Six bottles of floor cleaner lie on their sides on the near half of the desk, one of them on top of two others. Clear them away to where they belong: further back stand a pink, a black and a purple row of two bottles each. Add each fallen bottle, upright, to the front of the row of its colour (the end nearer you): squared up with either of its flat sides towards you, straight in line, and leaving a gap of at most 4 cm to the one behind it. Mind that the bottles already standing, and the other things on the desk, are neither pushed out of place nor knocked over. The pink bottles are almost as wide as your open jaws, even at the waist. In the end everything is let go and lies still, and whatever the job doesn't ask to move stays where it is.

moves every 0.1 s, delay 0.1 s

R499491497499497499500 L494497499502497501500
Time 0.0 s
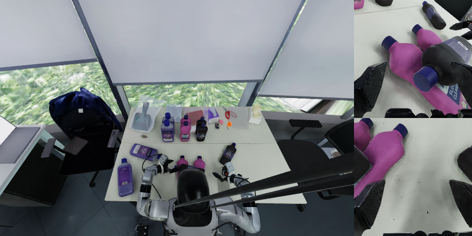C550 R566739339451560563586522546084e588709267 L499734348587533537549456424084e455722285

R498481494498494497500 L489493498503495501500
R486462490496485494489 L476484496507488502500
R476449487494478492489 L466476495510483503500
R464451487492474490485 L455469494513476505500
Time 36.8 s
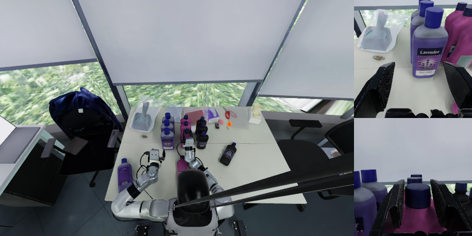C550 R516693392496458591600503505051e547714312 L472700357507526596600499493063e435692282

R502511503497501498505
R502510502497501499500
R502508502497501499500
R501505501
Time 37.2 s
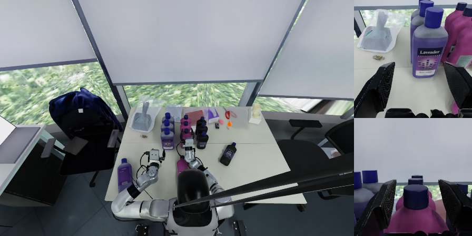C550 R516696392496460592600501505055e547714312 L472700357507526596600499493063e435692282

R501502500
hold
hold
hold
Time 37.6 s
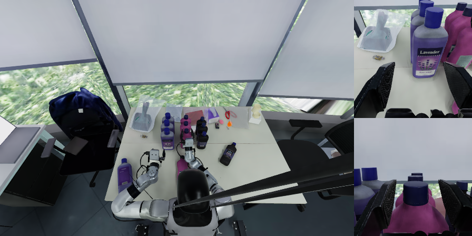C550 R516696392496461592600501505055e547714312 L472700357507526596600499493063e435692282

R500500494
R501500487
R502498474 L503503504498500500500
R503494464500501500500 L506506508497500500500
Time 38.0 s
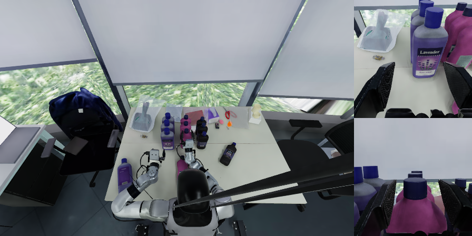C550 R517698389497463593600502504055e550717309 L472699358508525596600499492063e436693284

R511493461497502501500 L514520517491500498491
R520493464494504502500 L521534523485499496491
R534498472488507504505 L531548527478499496488
R543503478483509506505 L536560526472499496493
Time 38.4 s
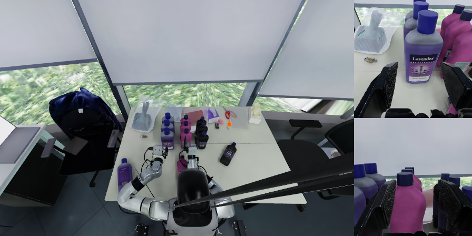C550 R523698376501470595600504500057e557722300 L480703366509533594599493493052e441697295

R553508483479511506510 L541565518470500496494
R558513486478512506508e510506481 L543565511470500496500
R564519489475514507511e506505485 L543561498472500496500e543523524
R570524491473515508508 L543556489473499496500e542524515
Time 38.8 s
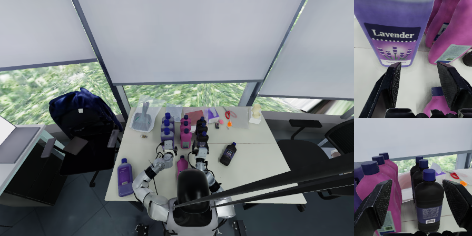C550 R542702371517497599598510484069e562724295 L496724372512561578599484497046e454705308

R572530495471515508511 L534542484479500496500
R574537497470515508508 L524528484485499497500
R572541502471515508507 L514514489492501499500
R571545505470515508500 L511507492496501499500e512509498
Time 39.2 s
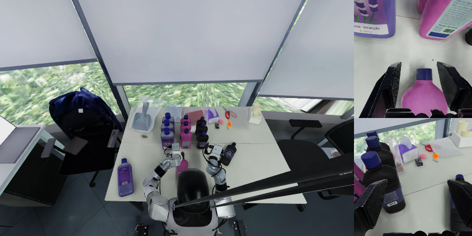C550 R566711370532530590593510464081e564722297 L505737367514576564598480502046e464711311

R568547509471515507500 L505501497e509508497
R565548511472514508500 L504498499
R556546512475512507500 L500496502
R550545512478510507500 L503497500
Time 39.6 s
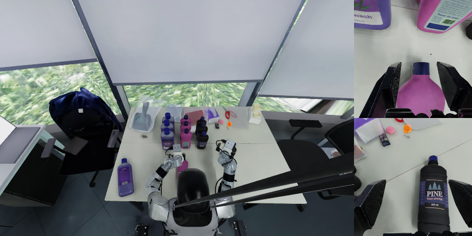C550 R588725375541558570585504447082e569716304 L505738367514577562598480503046e466713310

R538536509484509505500 L505498499
R529528507488507503500 L504498499e508506498
R515517503493504501500 L503498499e509507497
R510508500496502500500 L499498501
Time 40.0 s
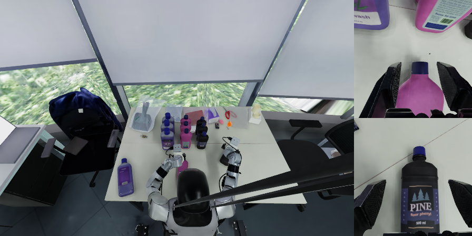C550 R598735378543571557580499441082e573709309 L507737366516577562598479501046e467714310

R506502499 L497499501
R505499500
R505498500
R504497500
